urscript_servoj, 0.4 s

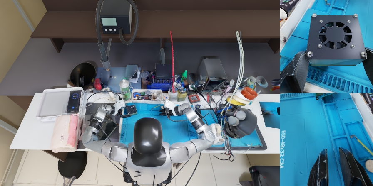R joints -43 -65 26 -11 48 33 56, 286 -82 71, 16 81 -57, 98 -20 -2, 14. L joints -41 71 -27 -1 -46 25 -62, 301 123 52, 22 -81 -54, -96 -28 4, 62. Camera -198 23 982, 57 3 -82, 2 -100 -2
servoj([-0.7525, -1.1399, 0.4623, -0.1949, 0.8306, 0.5764, 0.9702]) # right
rq_move(211) # right
servoj([-0.7110, 1.2470, -0.4686, -0.0261, -0.8100, 0.4366, -1.0813]) # left
rq_move(62) # left

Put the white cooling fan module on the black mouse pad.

servoj([-0.5034, -1.2374, 0.2504, -0.3535, 0.9650, 0.6702, 0.7447]) # right
servoj([-0.5138, 1.3489, -0.3241, 0.0823, -0.8538, 0.3307, -1.0471]) # left
rq_move(101) # left
